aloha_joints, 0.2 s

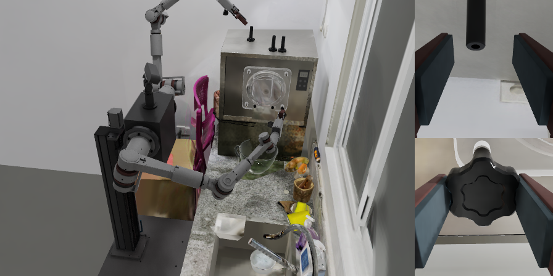R joints -17 93 23 -61 -53 -24 29, 680 265 575, 17 99 1, 0 -1 100, 40. L joints 83 -63 -99 -60 35 -82 -3, 437 551 969, 70 15 -70, -21 98 0, 39. Torso joints 601. Base. Head 24 24. Camera 569 -1527 1631, -13 81 -56, 99 16 0
[1.454, -1.104, -1.724, -1.049, 0.612, -1.425, -0.059, 0.49, -0.300, 1.628, 0.402, -1.072, -0.925, -0.424, 0.499, 0.51, 0.601, 0.000, 0.000, 0.000, 0.419, 0.420]

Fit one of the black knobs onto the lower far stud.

[1.454, -1.104, -1.724, -1.049, 0.612, -1.425, -0.059, 0.49, -0.300, 1.635, 0.403, -1.065, -0.926, -0.424, 0.498, 0.00, 0.601, 0.000, 0.000, 0.000, 0.418, 0.421]
